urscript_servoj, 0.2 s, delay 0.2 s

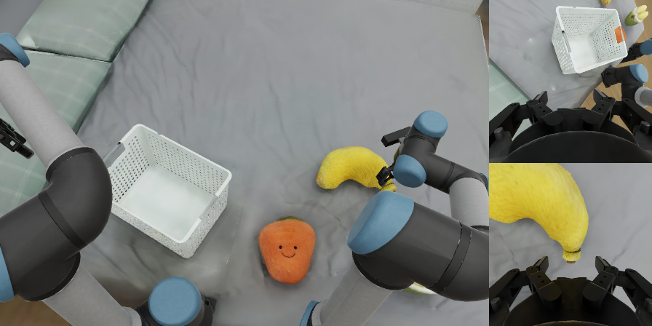R joints -194 -75 110 -126 -90 -52, 551 -247 106, 1 0 -100, 62 -78 0, 85. L joints -123 -72 67 -62 -105 90, 224 724 345, 0 -46 -89, -50 -77 40, 85. Camera -150 36 1180, 50 14 -86, 28 -96 0
servoj([-3.3865, -1.3024, 1.9178, -2.1912, -1.5714, -0.9083]) # right
rq_move(0) # right
servoj([-2.1529, -1.2590, 1.1775, -1.0828, -1.8261, 1.5656]) # left
rq_move(0) # left

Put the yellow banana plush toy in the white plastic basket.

servoj([-3.3848, -1.2716, 1.9342, -2.2343, -1.5714, -0.9072]) # right
